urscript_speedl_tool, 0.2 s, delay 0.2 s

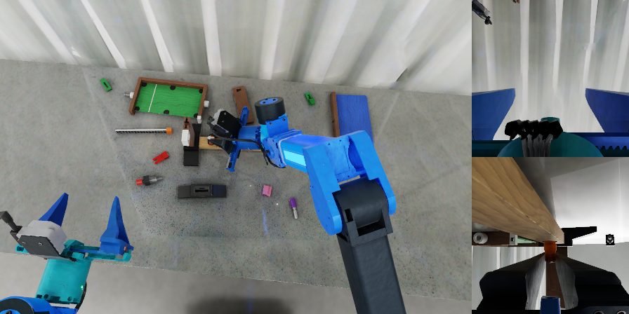R -60 706 343, -86 46 21, -24 -1 -97, 13. L -234 474 117, 8 9 99, -100 5 8, 84. Camera 750, 0 92 38, 100 0 0

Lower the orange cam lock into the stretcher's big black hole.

speedl(in_tool([0.011, 0.000, 0.006, 0.00, 0.00, 0.00]), a=5) # right
rq_move(255) # right
speedl(in_tool([0.000, 0.000, 0.000, 0.00, 0.00, 0.00]), a=5) # left
rq_move(0) # left
